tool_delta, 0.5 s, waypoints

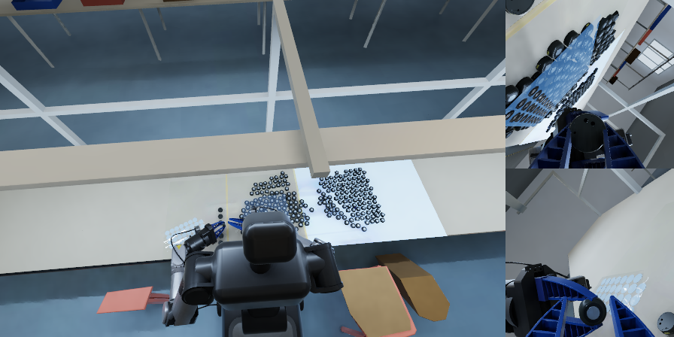R -140 1284 378, -97 -9 21, 8 75 66, 36. L -183 1298 362, 70 34 63, -21 -75 63, 25. Camera 1420, -1 87 49, 100 1 0

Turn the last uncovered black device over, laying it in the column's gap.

R509496479498497499501 L525481499517507540489
